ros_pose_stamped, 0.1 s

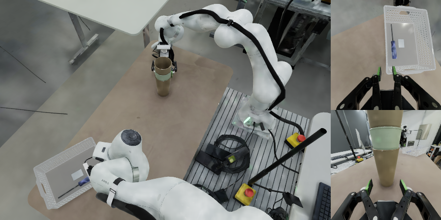R 541 -287 65, -42 89 -18, 90 43 0, 83. L 496 327 102, 32 31 -89, 87 -47 15, 39. Camera 155 420 1056, 24 -45 -86, -88 -47 0
right_pose: {position: {x: 0.5414, y: -0.2871, z: 0.0651}, orientation: {x: -0.410, y: -0.648, z: -0.341, w: 0.543}}
right_gripper: {position: 0.0832}
left_pose: {position: {x: 0.4955, y: 0.3267, z: 0.1019}, orientation: {x: -0.829, y: -0.510, z: -0.225, w: 0.048}}
left_gripper: {position: 0.0389}

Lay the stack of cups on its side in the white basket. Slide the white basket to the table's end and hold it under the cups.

right_pose: {position: {x: 0.5276, y: -0.2570, z: 0.0661}, orientation: {x: -0.412, y: -0.650, z: -0.342, w: 0.539}}
right_gripper: {position: 0.0828}
left_pose: {position: {x: 0.5053, y: 0.3335, z: 0.0801}, orientation: {x: -0.829, y: -0.510, z: -0.224, w: 0.046}}
